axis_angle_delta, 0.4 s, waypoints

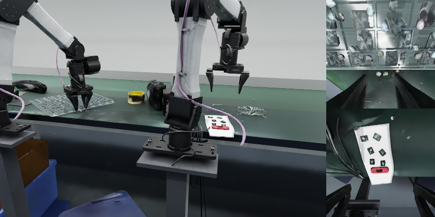R 269 -422 136, -1 1 -100, 1 -100 -1, 89. L 270 174 20, 1 0 -100, 87 -50 1, 37. Camera -577 -409 337, 92 23 -32, 25 -97 0

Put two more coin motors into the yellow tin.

right position: 0.0 0.0 0.0; rotation: 0.39 0.92 0.03 0.1; gripper: 9.0
left position: -0.2 0.1 -0.5; rotation: 0.51 0.86 0.00 0.9; gripper: 3.2
